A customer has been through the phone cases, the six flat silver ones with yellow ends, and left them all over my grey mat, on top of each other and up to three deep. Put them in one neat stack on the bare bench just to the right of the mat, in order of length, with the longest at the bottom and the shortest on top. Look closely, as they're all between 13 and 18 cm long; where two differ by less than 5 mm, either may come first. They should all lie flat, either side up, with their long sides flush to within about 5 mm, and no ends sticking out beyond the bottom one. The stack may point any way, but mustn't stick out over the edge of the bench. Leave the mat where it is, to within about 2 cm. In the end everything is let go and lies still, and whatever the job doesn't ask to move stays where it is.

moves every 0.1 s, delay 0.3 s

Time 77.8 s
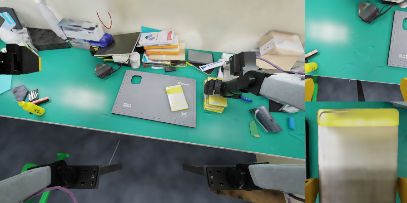C565 R580626318507591540599499487085 L416562300501587549600499499092

R500510497496500499500
R500509497496500499500
R500500499500500500500
R500488501504500500500
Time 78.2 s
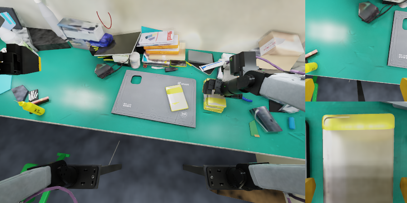C565 R580625318507591541599499487093 L416562300501587549600499499092

R500474503508500500500
R500462504512500500500
R487461503511498501500
R474468500507496500500
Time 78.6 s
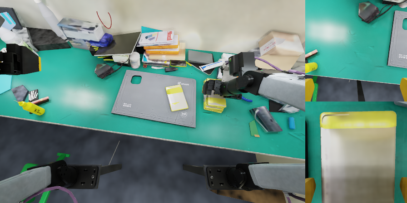C565 R580626318507591540599499487093 L416562300501587549600499499092

R450483496501492500500
R430491494498488500500
R421493495498487500500
R420500496498487499500
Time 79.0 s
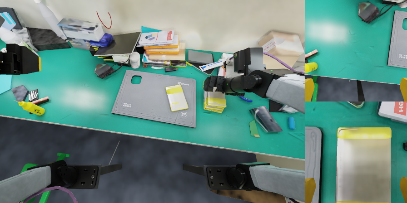C565 R569618318501588547600501496093 L416562300501587549600499499092

R427511495497489498500
R434518496497491498500
R455522500500496498500
R471524505503499499500
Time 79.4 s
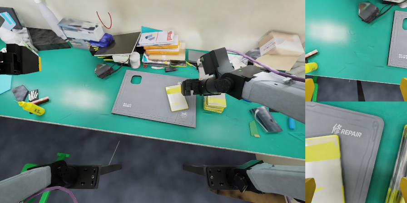C565 R542621315491590542598501518093 L416562300501587549600499499092

R486515509504503500500
R495512507503504499500
R499508503502504498500
R500505501501503498500
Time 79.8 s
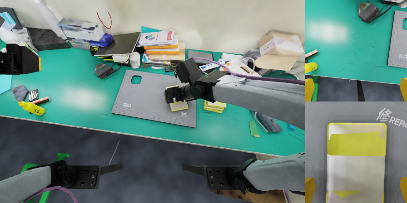C565 R533629315489591540597501523093 L416562300501587549600499499092

R500504500501503498500
R500503499501503498500
R500503499501503498500
R500504499501503498500
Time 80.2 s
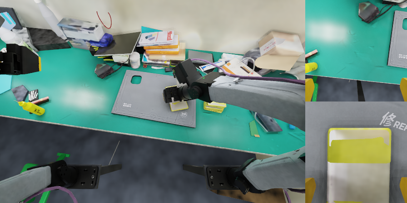C565 R533630316489591541597501522093 L416562300501587549600499499092

R501504499
R501503499
hold
hold
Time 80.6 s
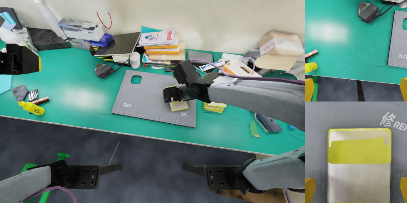C565 R533631316491591542598500521093 L416562300501587549600499499092

hold
hold
hold
R500503499499499499500
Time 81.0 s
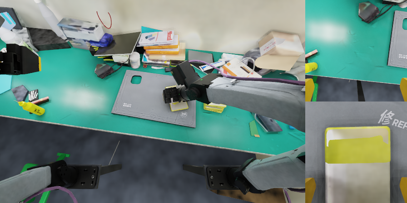C565 R533631316492590542598499520093 L416562300501587549600499499092

R501507498498499499500
R501510498497499498500
R501511498497499498500
R501509498497499499500
R501506498
R500503499
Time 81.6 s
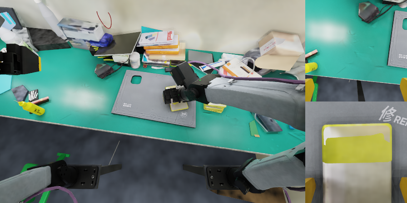C565 R534634315494592539598498520093 L416562300501587549600499499092

hold
hold
hold
hold
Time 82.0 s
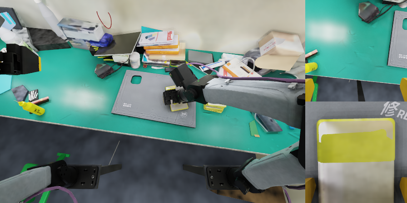C565 R534635315494592539598498520093 L416562300501587549600499499092

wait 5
R500500500499500500479
R499500500499500500479
R500500500499500499489
R500500500499500499489
R500500500499500499489
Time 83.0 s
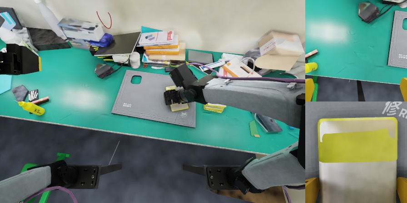C565 R533635315494592539598498520084 L416562300501587549600499499092

R499491502502500501490
R498482504504500502490
R497469506507500504490
R496457507510500506490
R507447508509503506490
R518440509508505505490
R543446509505511503490
R564454510503515501490
R577463509503518501490
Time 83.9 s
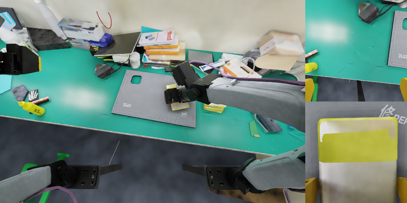C565 R536627315493591542599500517084 L416562300501587549600499499092

R579469508504519500490
R572475506505516501490
R567480504506513500490
R551489501506507500490
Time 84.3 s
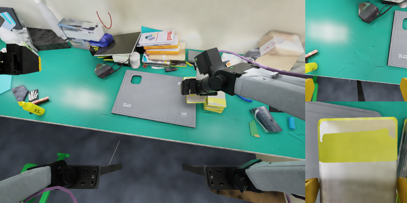C565 R558619319502590543600499497084 L416562300501587549600499499092

R537495500507503500490
R517498501506499501490
R506497505506497501490
R500494507505497501490
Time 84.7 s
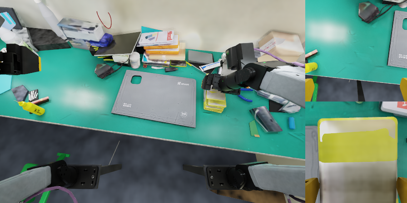C565 R578620319509591540598498482084 L416562300501587549600499499092

R499496505504498501490
R500499502502499500490
R501501500500500500490
hold
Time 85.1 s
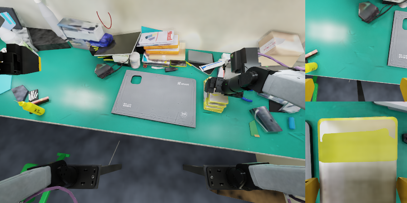C565 R579622318508591540599498484084 L416562300501587549600499499092

hold
R501496501
R501496501
R501496501
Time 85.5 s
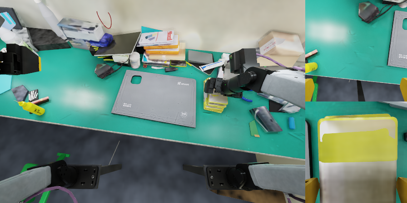C565 R579623318508592539599498484084 L416562300501587549600499499092

R501496501
R501496501
R501496501
R501496501
R501496501
R500496501
R500496501
R499497501
R499498501
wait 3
